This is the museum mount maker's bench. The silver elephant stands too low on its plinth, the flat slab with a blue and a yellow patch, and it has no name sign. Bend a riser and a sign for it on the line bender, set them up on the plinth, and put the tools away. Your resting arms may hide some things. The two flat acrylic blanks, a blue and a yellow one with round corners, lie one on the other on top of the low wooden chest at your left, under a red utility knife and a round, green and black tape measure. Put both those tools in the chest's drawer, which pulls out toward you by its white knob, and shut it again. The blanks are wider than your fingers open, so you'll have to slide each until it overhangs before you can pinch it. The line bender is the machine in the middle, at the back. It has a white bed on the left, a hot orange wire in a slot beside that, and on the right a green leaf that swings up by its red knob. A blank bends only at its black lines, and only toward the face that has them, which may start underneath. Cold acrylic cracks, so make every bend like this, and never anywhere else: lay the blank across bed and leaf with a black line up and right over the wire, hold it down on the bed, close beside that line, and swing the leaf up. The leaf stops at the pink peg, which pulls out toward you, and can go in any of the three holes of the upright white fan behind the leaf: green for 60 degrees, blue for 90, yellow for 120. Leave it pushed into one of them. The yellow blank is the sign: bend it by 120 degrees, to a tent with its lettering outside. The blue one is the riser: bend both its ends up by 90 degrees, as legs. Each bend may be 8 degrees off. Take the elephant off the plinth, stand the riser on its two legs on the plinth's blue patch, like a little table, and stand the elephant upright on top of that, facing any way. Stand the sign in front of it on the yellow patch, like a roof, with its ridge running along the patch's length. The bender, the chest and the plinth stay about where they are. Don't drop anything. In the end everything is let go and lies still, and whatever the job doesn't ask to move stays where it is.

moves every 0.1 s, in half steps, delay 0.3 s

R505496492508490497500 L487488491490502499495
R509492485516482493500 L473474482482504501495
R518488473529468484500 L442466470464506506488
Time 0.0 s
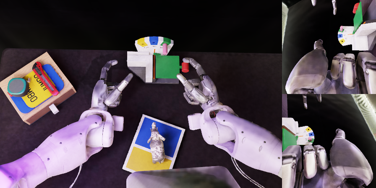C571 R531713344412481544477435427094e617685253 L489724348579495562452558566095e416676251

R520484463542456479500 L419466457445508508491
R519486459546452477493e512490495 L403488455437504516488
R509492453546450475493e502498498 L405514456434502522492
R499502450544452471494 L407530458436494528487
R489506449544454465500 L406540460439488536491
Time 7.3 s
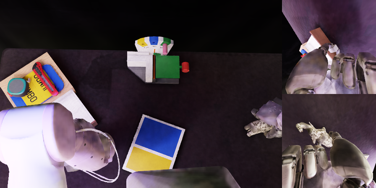C571 R606747307528596491519486403046e636641241 L447754294508593536426530439020e456626277

hold
R500498500500500500523 L502500500500500498526
R500498500500500500523 L502500500500500498526
R500500500500500500516 L500500500500500500517
hold
hold
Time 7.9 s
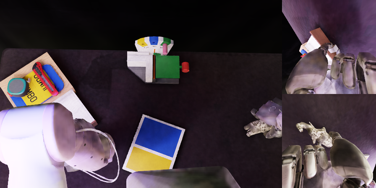C571 R606747307528596492519486403047e636641241 L447754294508593536427531439025e456626277

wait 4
L499480490
L497460482
R500480500 L498440494512520495500
R500458500 L500430504521542491500
R483438515497506516500 L503444522529556488500
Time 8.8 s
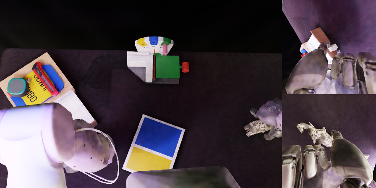C571 R606747307528596492519486403063e636641241 L447751292509593536427531439040e456623276

R464424528494514532500 L503460540535564486500
R445444542493524550495 L501468542535564490500
R432470552492530562495 L501468544537564492500
R428482553490530563494 L499470544538564497500e355522456
R430482553490532563500 L495474546538562501500e328532434
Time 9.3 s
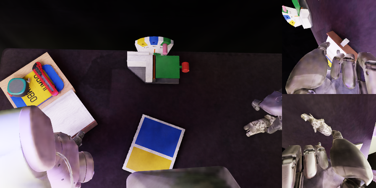C571 R600733311510599487514485402063e637640238 L447738298536580547413547488040e449612270

R430484551490536563495 L490474553542566505500e366540439
R433486550490536561500 L486476557546568509500e403546449
R433490548488538559500 L480484557543566515500e428550461
R433492548486540559500 L478488555539562517500
R433496548482542557493 L478492555537560522500
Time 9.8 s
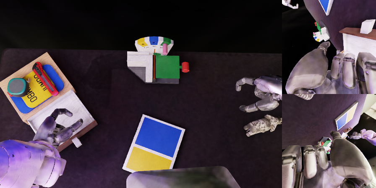C571 R582727324453587484495479402055e634644245 L447731310562566542423542548040e424617261

R433498546480542555493 L476496555538558529500
R433502544476542553495 L470500554536556534496
R435504544472544552500 L466502552531552540500
R435506542471544550500 L463504548529546550500
R435508540469544548500 L457506545528540556500e515514519
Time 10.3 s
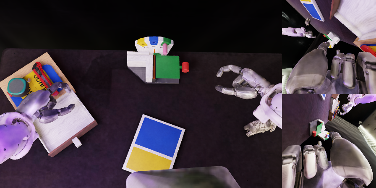C571 R564723338412547502475457413045e629655253 L442727327570566526465502593040e410631254

R437508538463542546496 L459508541524538560500e522502526
R437508538459542543495 L455512537520536561500
R437508538457542541500 L453512537514540563500
R437508536455538541500 L452512533510540565500
R441508536453536539500 L454512531504534564500
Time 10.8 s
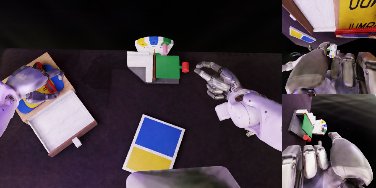C571 R548723351406508534473422443041e621666260 L431728340541589521514471595039e411639256

R444508534453534537500 L454512531502528566500
R458506525464524526500 L468510522501520550500e535490522
R471504516477514517500 L481506515500512534500e521494511
R487502507489508509500 L488504505501504516500
R494502500
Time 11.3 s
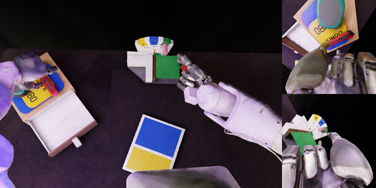C571 R533726363426497567497400492038e608675267 L418731350486597522560490579039e424635267

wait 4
L500502500
L500506500
L500508500
L502508500
L502508500
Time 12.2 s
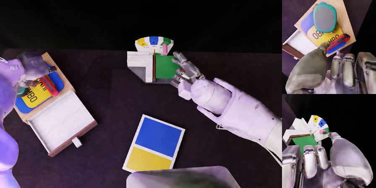C571 R530726365430498571502400500038e605676268 L416732351477594523563497577039e427635269

L502508500
L502508502
L502508502
L500510500
L500508500
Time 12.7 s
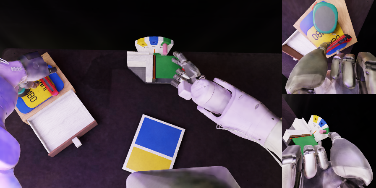C571 R530726365430498571502400500038e605676268 L416734351476594523563497577039e427637269

L502508498
L502508500
L502510500
L502510500
L502508500
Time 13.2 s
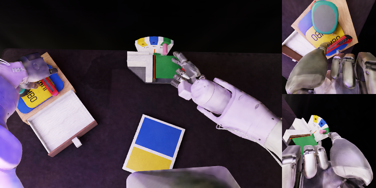C571 R530726365430498571502400500038e605676268 L416736351476594523563497577039e427638269

L502506500
L502504500
L500504500
L500504500
L502506500
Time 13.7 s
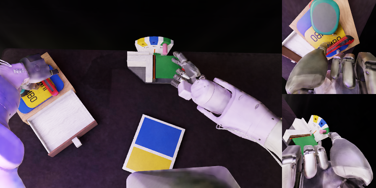C571 R530726365430498571502400500038e605676268 L416738351476594523563497577039e427640270

L502506500
L500500500
hold
hold
hold
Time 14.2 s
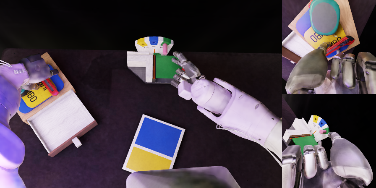C571 R530726365430498571502400500038e604676268 L416739351476594524563497577039e427641270

R491500509 L500498500
R481500519
R472498524 L500498500500500500462
R470498528 L500500500500500500462
R470498526 L500500500500500500480
R472498522 L500500500500500500480
R485498511500498500463 L500500500500500500480
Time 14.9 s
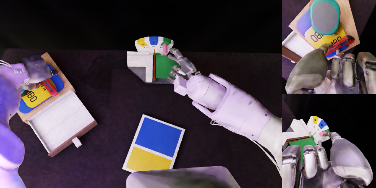C571 R526727369430498571502400500038e600677271 L416738351477594523563497577023e427640270

R494498502500498500463
R500498500500500500491
R500498502500500500491
R500498502500500500491
L502478496500496500490
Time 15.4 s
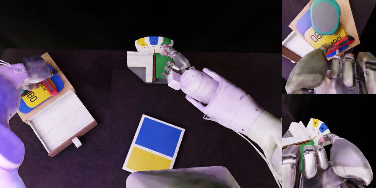C571 R522727373430499571502400500012e594677273 L416738351477594523563497577023e427640270

L505456490500492500490
L516464463498462502490
L528484434492434501490
R499498484 L533490432492426499490
R498498468 L530492438492424499490
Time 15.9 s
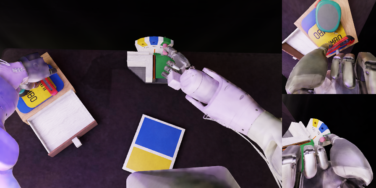C571 R522727373430499571502400500012e594677273 L417734348475595520557497582023e427633268

R497500458 L530494440490424499490
R495502454 L530496440492424501490
R470504474 L530500440492424501490
R446508494 L530504442490424499490
R432504497 L532514446490424499490
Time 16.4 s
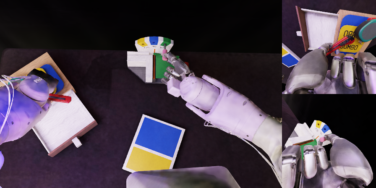C571 R522726366430498571502400500012e597678271 L424732330470595492489505599023e428617264

R434506498 L534522446490424501490e570496537
R446506502 L533550450492428501490e618506558
R456506505 L533572458494432504490
R476504502 L522576473494462502490
R492504497 L509570491498490500490
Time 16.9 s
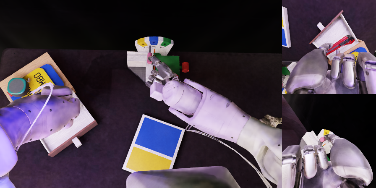C571 R509726364430498571502400500012e590681272 L431735315485593468430513571023e433616266

R502504500 L502552494e543538521
L502536496e553526516
L502516502
hold
hold
